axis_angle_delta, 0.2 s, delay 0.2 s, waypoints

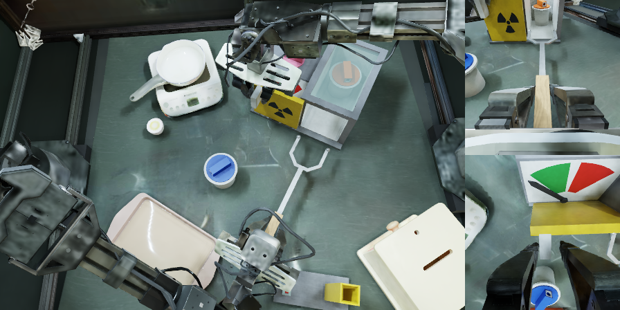R 139 -10 121, 7 -4 -100, -49 -87 0, 22. L -106 -30 55, 79 -45 -43, -50 -87 0, 18. Camera -222 9 732, 36 5 -93, -3 -100 -7

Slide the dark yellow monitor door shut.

right position: -3.9 -7.1 -0.7; rotation: -0.52 -0.29 -0.80 0.5; gripper: 2.2
left position: 0.0 0.0 0.1; rotation: 0.57 0.82 -0.08 0.5; gripper: 0.4
